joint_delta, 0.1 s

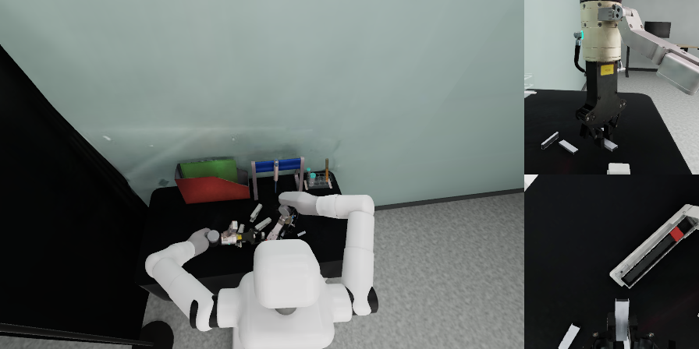R joints 102 20 -130 -86 23 6 54, 406 -84 67, -4 3 -100, 66 75 0, 12. L joints -61 46 109 -75 -67 -38 -41, 377 41 89, 6 -98 -18, -100 -7 1, 32. Camera -119 52 1247, 62 -3 -79, -7 -100 -2

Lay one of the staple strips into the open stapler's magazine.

R490497512507445423513496 L500500500500500500500501
